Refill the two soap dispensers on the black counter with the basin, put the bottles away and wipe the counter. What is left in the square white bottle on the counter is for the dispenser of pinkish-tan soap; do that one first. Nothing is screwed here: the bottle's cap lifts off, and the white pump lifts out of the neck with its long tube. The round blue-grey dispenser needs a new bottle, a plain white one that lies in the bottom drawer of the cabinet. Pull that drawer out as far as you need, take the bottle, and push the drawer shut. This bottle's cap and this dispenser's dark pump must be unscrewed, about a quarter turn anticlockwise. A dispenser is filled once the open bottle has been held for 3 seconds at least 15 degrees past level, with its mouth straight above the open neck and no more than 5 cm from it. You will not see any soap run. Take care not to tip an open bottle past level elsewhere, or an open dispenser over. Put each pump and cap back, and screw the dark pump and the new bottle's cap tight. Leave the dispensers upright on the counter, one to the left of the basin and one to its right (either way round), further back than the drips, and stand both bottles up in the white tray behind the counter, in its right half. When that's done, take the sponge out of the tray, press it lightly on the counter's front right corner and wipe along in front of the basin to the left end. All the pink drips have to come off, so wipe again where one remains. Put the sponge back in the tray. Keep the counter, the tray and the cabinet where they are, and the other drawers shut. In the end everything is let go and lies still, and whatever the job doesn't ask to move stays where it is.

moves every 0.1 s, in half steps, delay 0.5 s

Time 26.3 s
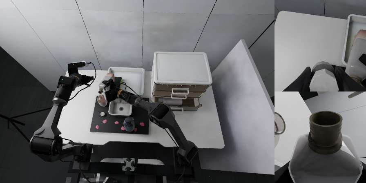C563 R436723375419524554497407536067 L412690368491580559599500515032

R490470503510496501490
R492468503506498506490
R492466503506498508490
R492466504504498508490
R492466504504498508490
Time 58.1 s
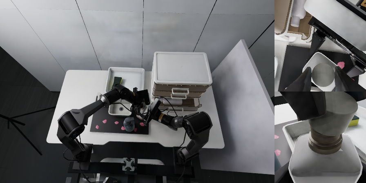C563 R499730335421534552555500584067 L503712334549587505511499401031

L488508495
L488508495
L488508497
L488508497
L490508497
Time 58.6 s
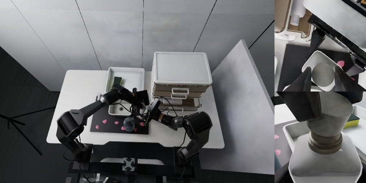C563 R499730335421533551554500584067 L502713334549587505511500401031

L492508499
L494506500
L494506500
L496506500
L496506500
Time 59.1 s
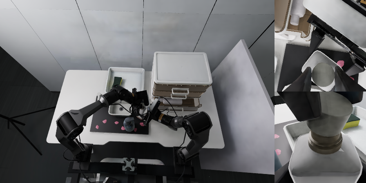C563 R499729335421533551554498584067 L502712334549587505511500401031

L496504500
L496504500
L496504500
L496504500
L496504500
L496504500
L498506500500500494490
L498508500501502486490
L498510500502500476490
R504500502 L498512500502500470490
R504500502 L498512502500500472490
R504500502 L500510502501500478490
R504500504496504502490 L504510504501498482490
R506500504496504502490 L506510504501498486490
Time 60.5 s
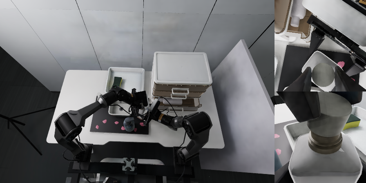C563 R499729335421533551553498585067 L501713334553585506510501401031

R506500504 L508510505501496488490
R504500502 L510508505501496488490
R504500504 L508508505501496492490
R504500502 L508506503500496494490
L508506503
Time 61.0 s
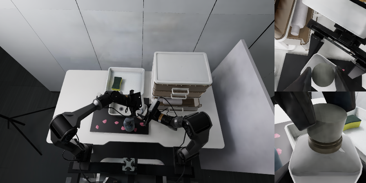C563 R498729334420533550553497585067 L501714333565575506509501400031

L506506504
L506506504
L506506502
L506506502
L504504502
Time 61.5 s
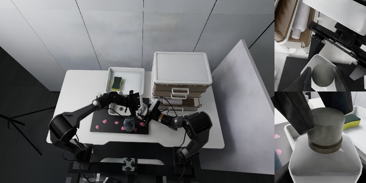C563 R499729335421533551553499585067 L501715334569572507509501400031

L502504500
L502504500
L502504500500500500528
L502504500500500500528
L502498502500500500518
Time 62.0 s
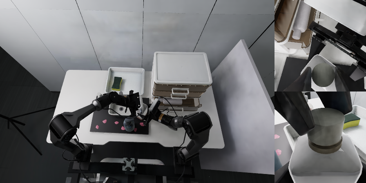C563 R499730335421534551554500584067 L501715334570571508510501401031

L508476507506500496500
L508472507506500494500
L508474505506500494500
L506478506
L504482504
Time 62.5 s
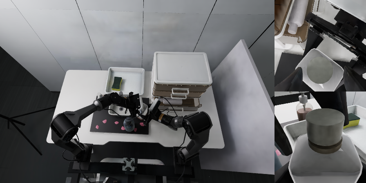C563 R499730335421534551554500584067 L500719333568573505510498401056

L504486502
L486476499
L468464496
R500482500 L451454493
R500464498 L441454492
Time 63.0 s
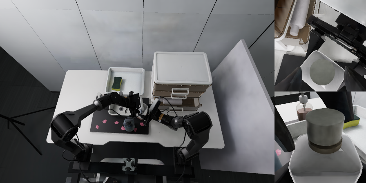C563 R499730335421533551554500584067 L501718334568573507510499401057

R502442500502502502490 L441462490494500506500
R498418502504504508490 L445468489494500506500
R501394510511508515490 L461482492496500506500
R501380518515512519490 L478494495
R501378522519514519490 L488504499
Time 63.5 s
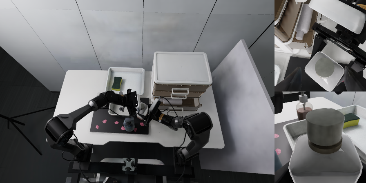C563 R500729335422535551555499584067 L498709334571570509511502401057

R498374532521516517490 L492508501
R499370542523518517490 L494506500
R497374544523518519490 L494508500
R487374551523516517490 L494506500
R480374557523516515490 L496504500
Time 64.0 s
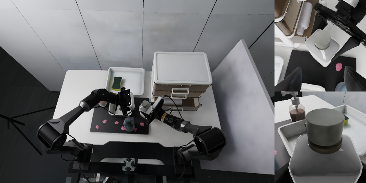C563 R505721335428538558561496579067 L490703332570571508510501401057

R476376558523514513490 L498504500
R470376560521512513490
R464378564521510513490
R460382565519510511490
R459398573517510511490
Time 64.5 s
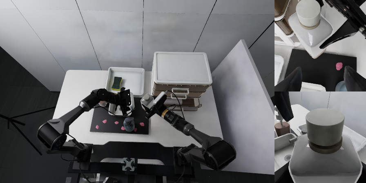C563 R507707342437534570570488570067 L490703333569572508510501401057

R459406579515510509490
R461412581515510511490
R461420585517510511490
R462428591517512513490
R466434588517512513490
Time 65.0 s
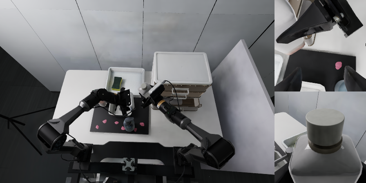C563 R503694354444531577576481562067 L490704332569572507510501401057

R466442588517514513490
R466448590517514513490
R469450582517514513490
R471456582517518517490
R471458584517520517490
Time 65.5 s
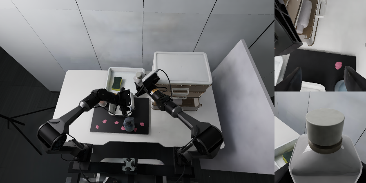C563 R497690369450532581579479557067 L490704332569572507510501401057

R471460586517524519490
R481470585515528519490
R491478585515530521490
R499484584513532521490
R507490580511536521490
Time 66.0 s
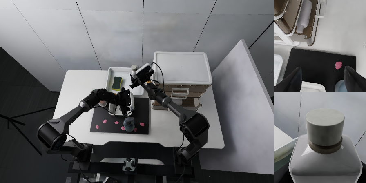C563 R491694384456533583582479552067 L490704332569572507510501401057

R515494577509538519490
R521494573509538519490
R522494563509538519490
R522490555509538519490
R521484545509536517490
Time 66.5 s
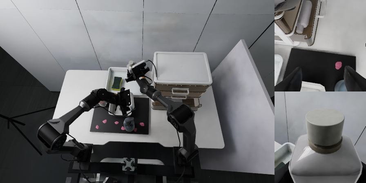C563 R487704399466533588590484540067 L490704332569572507510501401057

R516474535511530515490
R514468525511528513490
R511464519511528513490
R511460515511526513490
R509460513511524511490
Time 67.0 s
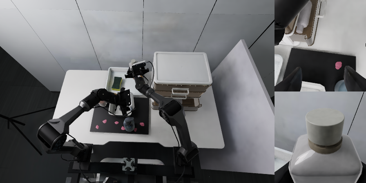C563 R490716410483536592597491522067 L490704332569572507510500401057

R509458511511524511490
R509458509511524509490
R508460505511524509490
R508458503511522509490
R506454506513518509490
